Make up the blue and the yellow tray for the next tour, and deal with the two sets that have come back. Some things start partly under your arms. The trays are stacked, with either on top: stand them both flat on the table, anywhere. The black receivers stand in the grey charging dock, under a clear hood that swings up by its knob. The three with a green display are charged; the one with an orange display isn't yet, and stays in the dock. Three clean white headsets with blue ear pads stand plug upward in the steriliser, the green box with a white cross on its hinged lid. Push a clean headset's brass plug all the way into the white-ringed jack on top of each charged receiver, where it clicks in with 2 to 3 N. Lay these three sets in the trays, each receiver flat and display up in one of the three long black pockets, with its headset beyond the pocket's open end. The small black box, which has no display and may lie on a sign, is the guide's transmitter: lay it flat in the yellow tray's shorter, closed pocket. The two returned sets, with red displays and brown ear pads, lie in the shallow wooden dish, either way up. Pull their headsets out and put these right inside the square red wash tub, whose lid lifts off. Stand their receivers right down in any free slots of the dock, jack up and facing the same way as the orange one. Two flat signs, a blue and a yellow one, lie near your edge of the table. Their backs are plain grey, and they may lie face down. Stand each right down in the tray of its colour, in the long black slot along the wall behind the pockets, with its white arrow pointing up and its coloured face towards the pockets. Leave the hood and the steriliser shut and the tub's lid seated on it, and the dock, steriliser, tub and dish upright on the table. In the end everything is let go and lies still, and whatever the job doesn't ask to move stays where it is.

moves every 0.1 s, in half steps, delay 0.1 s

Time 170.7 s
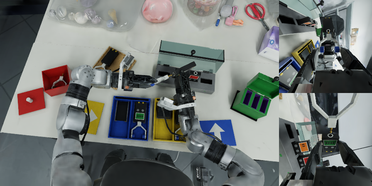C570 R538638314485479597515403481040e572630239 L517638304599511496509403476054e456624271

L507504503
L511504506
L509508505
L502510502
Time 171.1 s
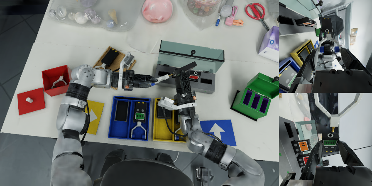C570 R539638314486479597514403481040e572630239 L517637304599510496508403477054e456624271

L500508500
L500506500
L500508500
L500508500
L500506500
L500504500
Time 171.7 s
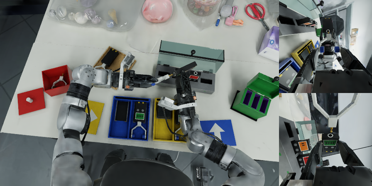C570 R539638314486479597514403481040e572630239 L518638305599510496509403477054e456624271

hold
hold
hold
hold
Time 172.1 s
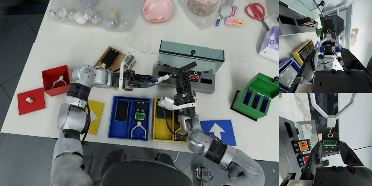C570 R539638314486479597514403481040e572630239 L518638305599511496510403477054e456624271

L504500497
L506498497498496500490
L508496499
L508490501
L511492504
